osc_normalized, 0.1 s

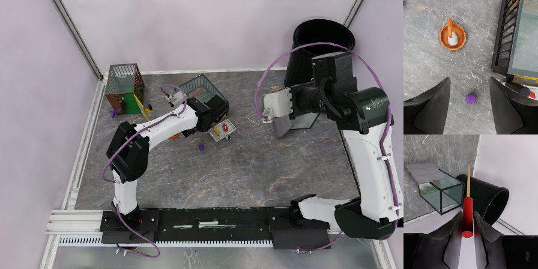R 267 -236 401, 65 33 -69, 68 16 72, 14. L 343 93 135, 58 46 -67, 68 -73 9, 50. Camera -176 1 949, 50 4 -86, 0 -100 -4

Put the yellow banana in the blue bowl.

[0.000, 0.000, 0.000, 0.000, 0.000, 0.000, 1.00, -0.009, -0.090, 0.009, 0.007, -0.010, -0.038, -0.19]
